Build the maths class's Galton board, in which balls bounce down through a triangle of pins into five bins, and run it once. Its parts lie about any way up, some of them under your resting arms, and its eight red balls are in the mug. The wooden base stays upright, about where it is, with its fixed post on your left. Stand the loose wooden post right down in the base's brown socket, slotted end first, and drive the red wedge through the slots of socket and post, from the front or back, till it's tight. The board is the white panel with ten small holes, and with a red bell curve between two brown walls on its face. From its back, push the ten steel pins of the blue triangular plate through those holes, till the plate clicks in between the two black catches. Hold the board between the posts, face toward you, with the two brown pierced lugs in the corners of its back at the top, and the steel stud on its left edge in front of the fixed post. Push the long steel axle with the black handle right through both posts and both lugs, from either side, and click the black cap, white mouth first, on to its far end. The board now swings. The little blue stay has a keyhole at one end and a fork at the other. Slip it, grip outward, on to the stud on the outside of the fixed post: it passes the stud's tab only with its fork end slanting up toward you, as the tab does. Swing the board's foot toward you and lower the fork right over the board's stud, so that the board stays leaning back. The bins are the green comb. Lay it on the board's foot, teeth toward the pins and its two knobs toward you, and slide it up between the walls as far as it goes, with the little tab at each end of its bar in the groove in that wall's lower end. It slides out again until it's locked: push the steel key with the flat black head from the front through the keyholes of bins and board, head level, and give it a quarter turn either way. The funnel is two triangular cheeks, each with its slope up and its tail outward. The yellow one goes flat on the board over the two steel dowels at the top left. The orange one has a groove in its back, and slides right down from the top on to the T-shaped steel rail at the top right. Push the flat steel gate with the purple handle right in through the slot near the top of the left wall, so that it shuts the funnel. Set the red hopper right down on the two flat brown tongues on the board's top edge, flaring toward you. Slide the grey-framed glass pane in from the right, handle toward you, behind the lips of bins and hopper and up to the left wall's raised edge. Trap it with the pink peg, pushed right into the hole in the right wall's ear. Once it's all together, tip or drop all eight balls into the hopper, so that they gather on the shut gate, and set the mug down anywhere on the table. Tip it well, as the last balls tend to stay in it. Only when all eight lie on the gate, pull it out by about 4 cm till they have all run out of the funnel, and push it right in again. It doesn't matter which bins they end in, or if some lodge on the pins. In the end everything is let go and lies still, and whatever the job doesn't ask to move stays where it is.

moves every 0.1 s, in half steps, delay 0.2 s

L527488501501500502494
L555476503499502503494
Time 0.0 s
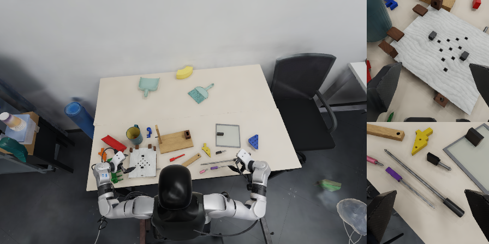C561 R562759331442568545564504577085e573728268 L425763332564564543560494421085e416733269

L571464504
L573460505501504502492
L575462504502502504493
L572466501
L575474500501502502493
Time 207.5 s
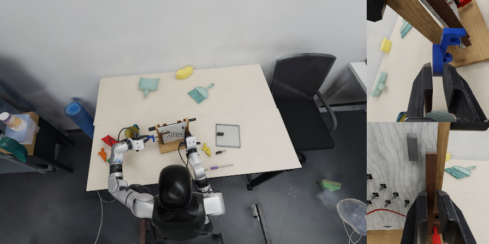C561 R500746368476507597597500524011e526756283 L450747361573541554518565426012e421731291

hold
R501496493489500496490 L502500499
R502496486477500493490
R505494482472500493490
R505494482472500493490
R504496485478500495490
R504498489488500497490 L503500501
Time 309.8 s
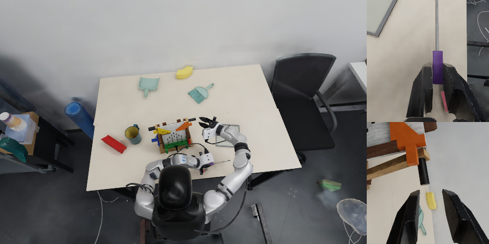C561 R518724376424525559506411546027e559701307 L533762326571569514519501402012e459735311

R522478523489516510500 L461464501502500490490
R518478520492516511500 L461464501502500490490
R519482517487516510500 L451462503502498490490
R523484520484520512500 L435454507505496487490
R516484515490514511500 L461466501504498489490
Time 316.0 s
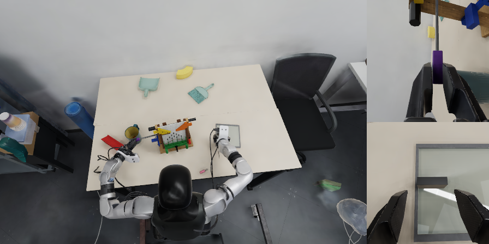C561 R552773375505571570600502492058e562717304 L437735352550518585506597476012e416734269

R504512518e487528506 L505500502
R505504515 L504500500
R505500515 L504500500
R502508513
R500510513
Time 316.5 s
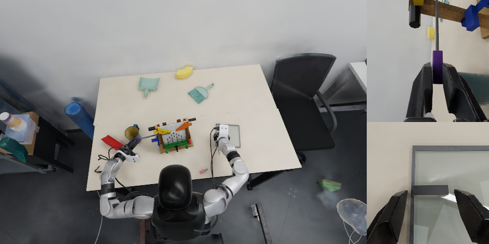C561 R553775378505571570600501491057e559721305 L438735352550518584506597476012e416734270

R501506511e488518503
R499502507501498497460e494514501
R500496504501498497460
R498498501499496498460
R498500501499498498461
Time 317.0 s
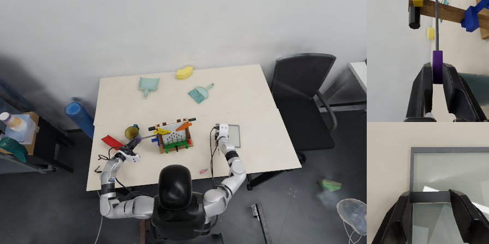C561 R553777379505571570600501491040e558723306 L438735352551518584506597475012e416734270

R498500501499498498461
R498500501499498498461
hold
hold
hold
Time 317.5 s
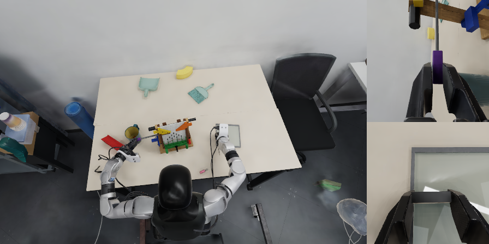C561 R553777379505571570600501492040e558723306 L438735352551518584506597476012e416734270

hold
hold
L501500502500502500490
hold
hold
L502502499
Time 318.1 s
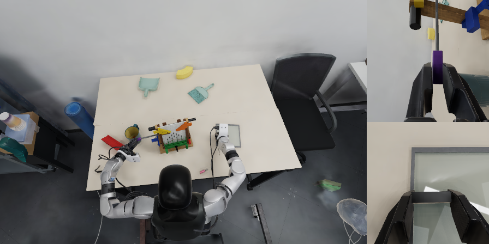C561 R553776379505571570600500493040e558723306 L438735352551518584506597476012e416734270

L507502501
L510502502
L512502503
L511500504
L511500504
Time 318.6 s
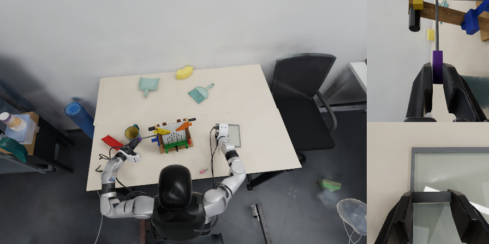C561 R553776379505571570600500493040e557723306 L439735352551518584506597475012e416734270

L508500503
L505500502
hold
hold
hold
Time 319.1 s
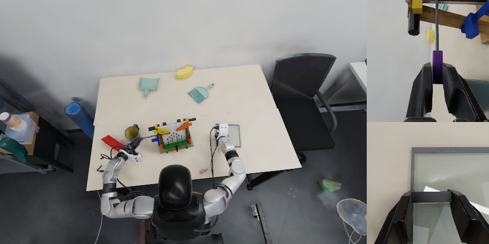C561 R553776379505571570600500493040e557723306 L441735353552518584506597475012e416734270

hold
hold
hold
L511500504
L523500507
L530500508
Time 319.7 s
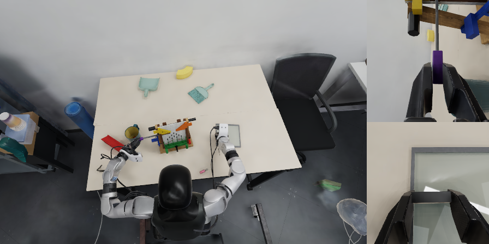C561 R553777379505571570600500493040e557723306 L442735353552518584506597475012e417735270

L532500507
L530500508
L528500507
L522500505
L512500503
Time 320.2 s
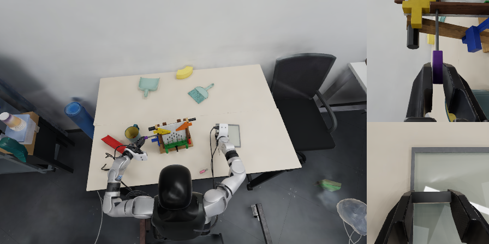C561 R553777379505571570600500493040e557723306 L448735354552518584506597476012e418736272

L512500503
L514500502
L517500503
L517500503
L512500503
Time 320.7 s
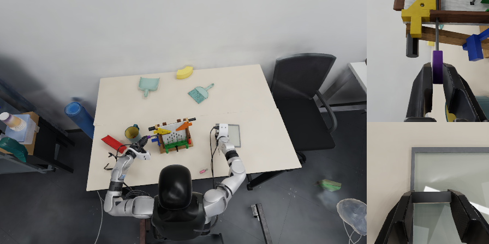C561 R553777379505571570600500493040e557723306 L451735355552518584506597475012e418737273

L505500502
hold
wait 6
L512500503500502500490
L525502506
L535502508
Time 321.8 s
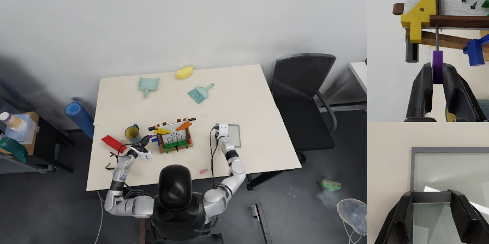C561 R553777379505571570600500493040e557723306 L453735356552518584505597475012e419738274

L532502507
L525500506
L520500504
L519500502
L519500502
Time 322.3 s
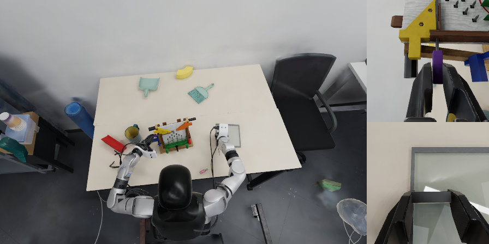C561 R553777379505571570600500493040e557723306 L459735357553518583505597475012e420739277

L514500502
L514500502
L514500502
L512500501
L507500501
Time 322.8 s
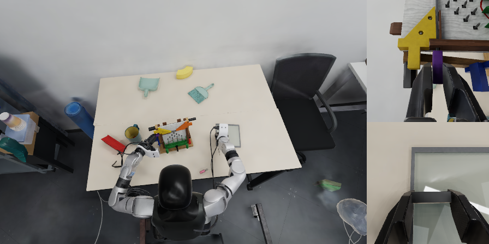C561 R553777379505571570600500493040e557723306 L462735358553518583506597475012e421740278

hold
hold
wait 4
R500474500 L500500500500500500514
R502446499502500499490 L500500500500500500510
R496428497514494491490 L498500501500500500507
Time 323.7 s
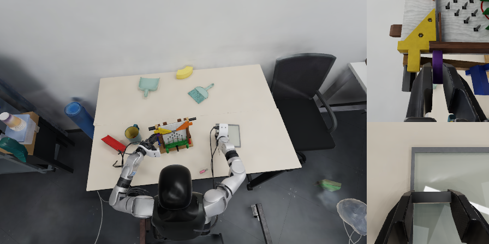C561 R553776379505572570600500494040e559722305 L463735358552518583506597475014e422740279

R494420496526488485490
R488428493533482480490 L497496484
R487438491535480477490e530500461 L498494468
R488440493537480476490e525502464 L487492455498494492500
R490432498539480475490 L479490452499490483500
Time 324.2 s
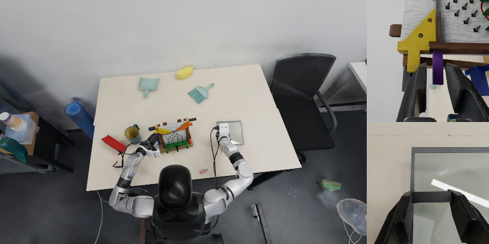C561 R553765376506562578599488502040e565718300 L463735356552519583505597475021e422741276

R494424501543480475490 L468496469500484471500
R491432495541480474490 L464502489499482465500
R491438491539480475490 L458508500497480461500
R491440491538480473490 L454516502495480461500
R493442490536480474490 L454518502495480461500
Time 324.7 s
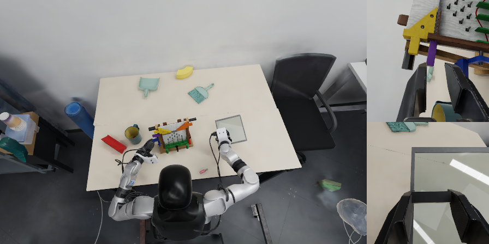C561 R551754374502540591594468512040e569716293 L457736350545510589527593475021e423744267

R491444491535478472490 L456520501495478461500
R491448491534476473490 L455520499493478461500
R491452491533476471490 L453520498493480461500
R491454491530474470490 L450520497493480461500
R494458492530474470490 L448518494493480461500
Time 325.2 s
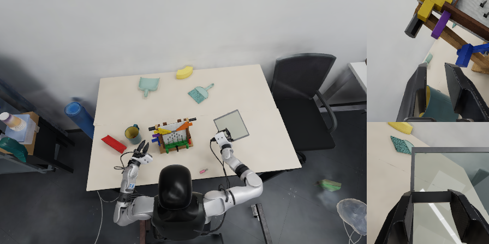C561 R550746371492520598582446517040e571714289 L447739351532502595557579479021e428748262

R495462494527474469490 L447516492492480460500
R495466494526474470490 L445516491492480460500e524514484
R497468493525474468490 L439516489492480460500e522512485
R496472491523474469490 L439516487490480460500
R496472491522474467490 L435514484490480460500
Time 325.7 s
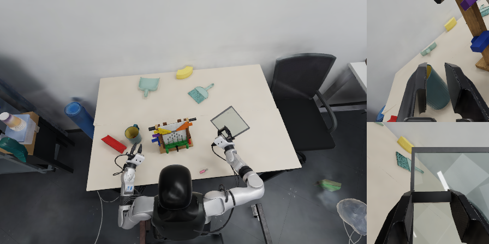C561 R548739370475505597564426521040e572713288 L436742350517499599581558487021e432751258

R497474493522474467490 L437512484489480459500
R498474492522474467490 L433510481489482459500
R497472495522474467490 L433512481489482459500
R495474494520474468490 L432510479489482459500
R495474494519474469490 L432512479489482459500
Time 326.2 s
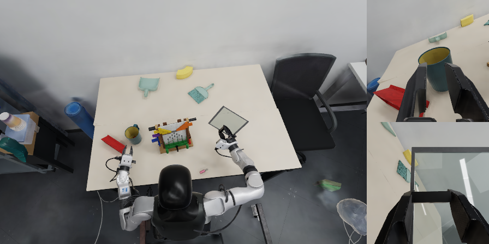C561 R547736369456501590539410520040e572714288 L422743347502502600595531497021e434752257

R497476493518476467490 L436512482489482459500
R499478494515476466490 L439512484490482460500
R499480494514478464490 L443512487492484460500
R499484494512478465490 L448514489492484460500
R498486492512480465490 L453516494494482459500
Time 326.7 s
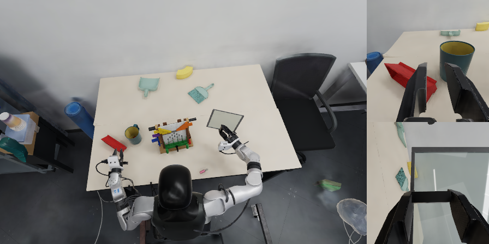C561 R545733368439506579509402515040e570713292 L408745344490510599599500510021e433751258

R501490493510480464490 L458518496494482459500
R501490493510480464490 L466520498494484459500
R501490493508480465490 L472524502494484459500
R503494492507482463490 L478524506495484458500
R501496493507482463490 L482526509495484458500
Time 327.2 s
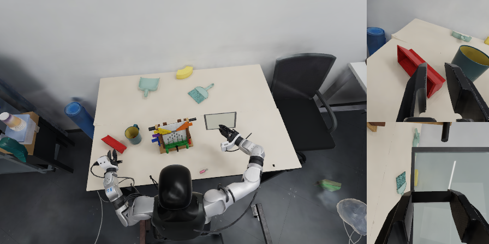C561 R543731367430520568478403506040e568711297 L399748344480517596592471525021e433752263

R501502493507482463490 L486530509495486458500
R500506491504482463490 L488528512498486459500
R501508493502484462490 L490528511498484459500
R497510495502484462490 L491528513498484459500
R496512497502486462490 L493528512498486459500
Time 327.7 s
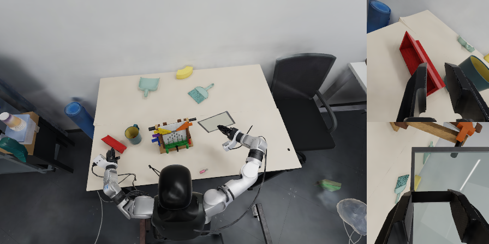C561 R543730366430539559449414496040e565705301 L395753347474525593574444536021e434753271

R495514498501486460490 L493528514498486459500
R494514501503488459490 L493526514498486459500
R495516503503490459490 L493526514498486459500
R493518503501490460490 L494526516498486459505
R494514507503490459490 L494526516500488458505
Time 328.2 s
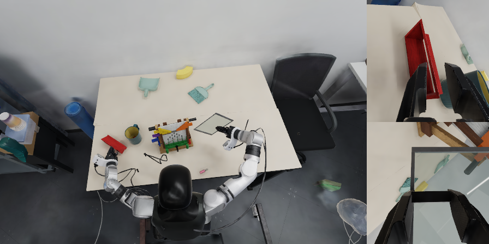C561 R543733366439558553427432490040e563701302 L393758350470533590551426544021e436753278

R494516507502492457490 L499516512501494473500
R494518505502492457490 L503508505499500489500
R492518506500492458490 L504498503
R490516507501492460490 L504494505
R493516508502492462490 L504492505
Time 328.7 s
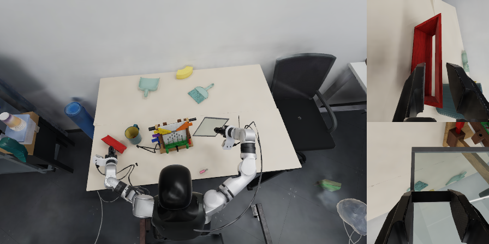C561 R542738367460577550408463484040e561699304 L391762351471540587530417548025e437752284

R496514506503494463490 L504492505
R494508507502494472490 L504494505
R494508505502494472490 L504498503
R494510507501494469490
R495508504501496473490
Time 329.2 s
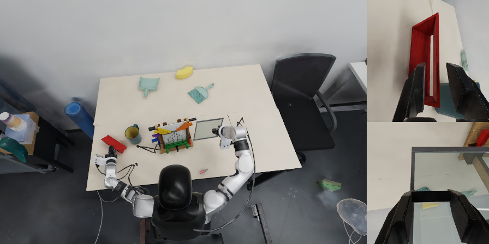C561 R541741368479585548403489479040e559698306 L392761352472539588530417547025e437752284

R497502504501498484490
hold
R494496501
R492496502
R492496502
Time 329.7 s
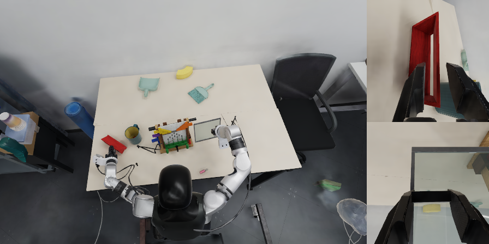C561 R542743368490587548403501477040e557698308 L392761352472539587531417547025e437752284

R494496501
R496498500
hold
hold
hold
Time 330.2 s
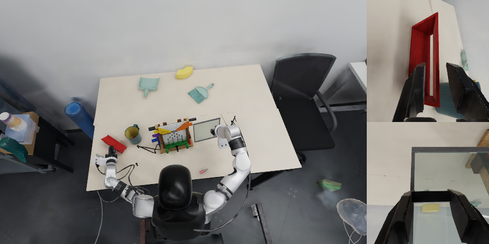C561 R540743368489587548403501476040e557698308 L392761352472539588531417547025e437752284

hold
L496506515500500500495
L492510526500500500495
L492516526
L495518522
L494514520
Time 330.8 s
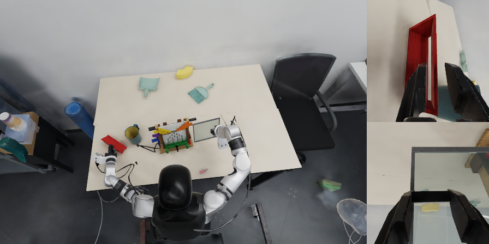C561 R540743368489587548403501476040e557698308 L391762355472539588531417546021e436751285

L494512520
L498510514
L498510514
L498508514
L497508517
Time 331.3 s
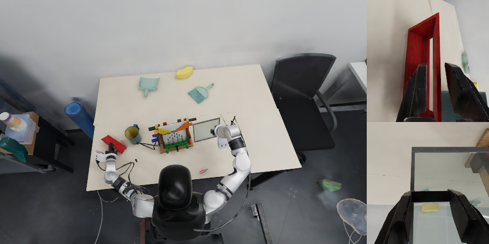C561 R540743368489587548403501476040e557698308 L390764358472539588531417547021e434749287

L498508514
L500506509497500499479
L500504504497500499479
L499500503500500500492
hold
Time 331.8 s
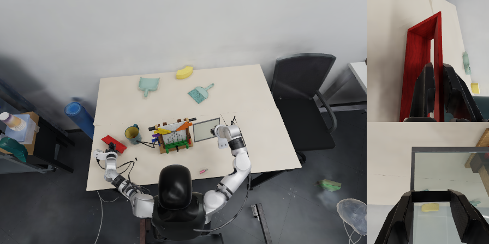C561 R540743368489587548403501476040e557698308 L389765360472539588531417547006e434748288

hold
hold
hold
hold
hold
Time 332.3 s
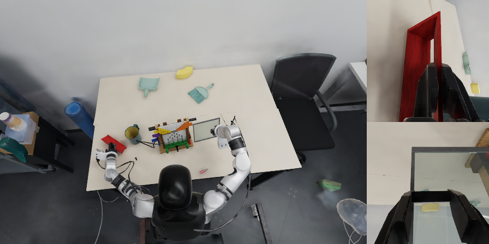C561 R540743368489587548403501476040e557698308 L389765361472539588531417547004e434747289

hold
L502474499
L504446498
L515424495504512514497
L526416490508522525497
L534428484505528533497
L541436485506530535497
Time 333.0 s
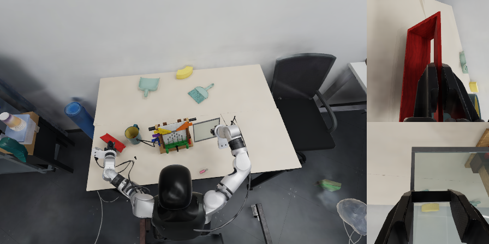C561 R540743368489587548403501476040e557698308 L390756359473538589538420546004e433747288

L544442486506532535497
L544442486508532536497
L543442484508532536497
L545444483506532535497
L545444483506532535497
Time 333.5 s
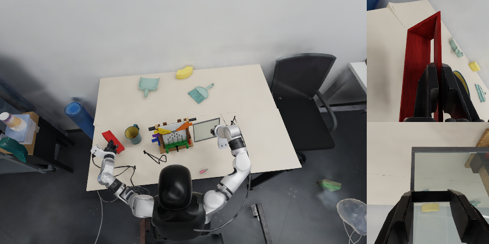C561 R540743368489587548403501476040e557698308 L398744356485530594567433532004e429747283

L546448485506532535497
L544450486507530534497
L545452487507530534497
L547454491509530533497
L544456495507530534497
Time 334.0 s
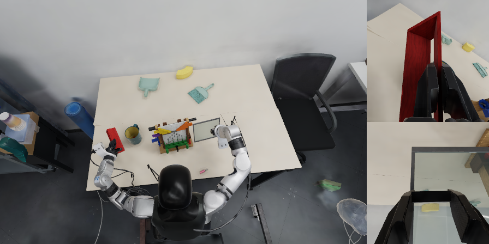C561 R540743368489587548403501476040e557698308 L408733353500524597588454511004e424743278

L543456497509528533497
L542456500511528532497
L546460503513528532497
L545460505513528532497
L545462507513528532497
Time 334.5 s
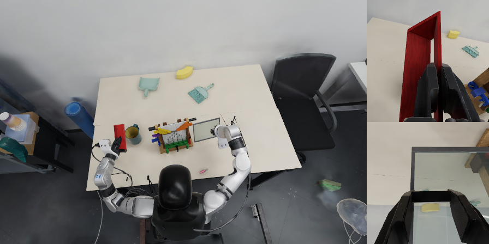C561 R540743368489587548403501476040e557698308 L419724353519520596596478486004e419738276

L545462510513528532497
L545458512515528531497
L544458512516528530497
L542462513516526530497
L540462514515526531497
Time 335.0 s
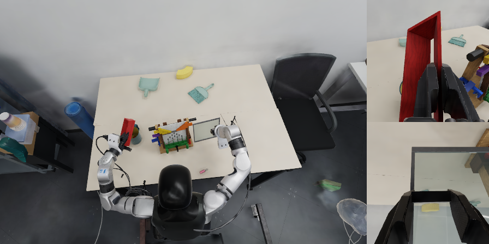C561 R540743368489587548403501476040e557698308 L431716356538519591592503461004e416730278

L542460513515526531497
L540462514515526531497
L542466513514526529497
L542466513514526529497
L545468512512526530497
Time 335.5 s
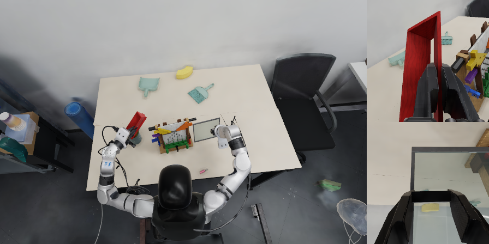C561 R540743368489587548403501476040e557698308 L444708358554522581576529442004e415722283

L548470513511524532497
L555478509509522533497
L563484508508522536497
L568494503505518533497
L573500501504514531497
